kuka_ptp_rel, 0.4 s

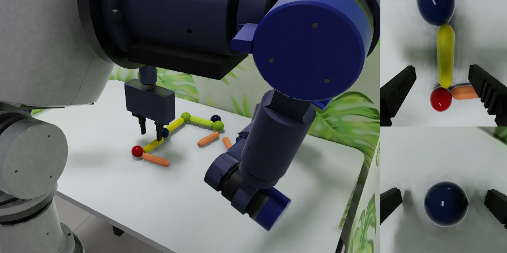R joints -57 104 103 -90 4 75 -43, 600 -216 19, 42 25 -87, 50 -87 -1, 82. L joints 32 104 -37 -77 -21 109 -51, 399 88 50, 0 1 -100, -12 -99 -1, 53. Camera -346 -452 622, 75 41 -52, 48 -88 0

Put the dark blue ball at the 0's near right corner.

R: PTP_REL {A1 0.14, A2 -0.08, A3 -0.01, A4 0.18, A5 0.13, A6 0.12, A7 -0.19}
R: GRIP(40.9)
L: GRIP(53.7)
